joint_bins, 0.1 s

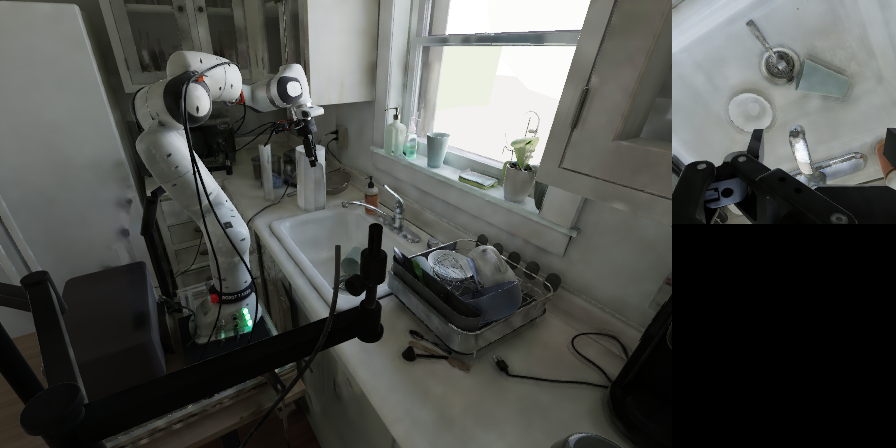R joints 0 -23 32 -124 -2 105 60, 394 227 299, 13 -21 -97, 49 86 -12, 89. Camera -110 -852 699, 42 77 -48, 88 -48 0

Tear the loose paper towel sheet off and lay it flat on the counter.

128 140 133 141 127 126 147 255
